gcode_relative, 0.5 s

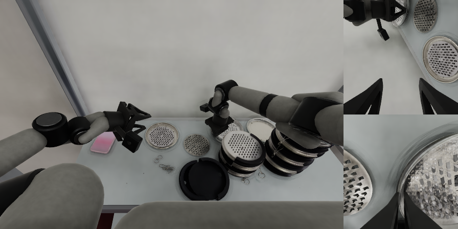R 533 -149 29, 2 -4 -100, 49 -87 5, 6. L 440 139 208, 47 -73 -50, -30 40 -86, 45. Base. Camera 65 63 618, 71 -2 -71, -1 -100 2

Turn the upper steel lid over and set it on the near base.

T1 G91 G1 X1.3 Y0.2 Z1.0 A-0.2 B-0.1 C0.0 S0.0
T2 G91 G1 X-3.0 Y-6.8 Z-6.6 A-0.1 B0.7 C-0.7 S44.9
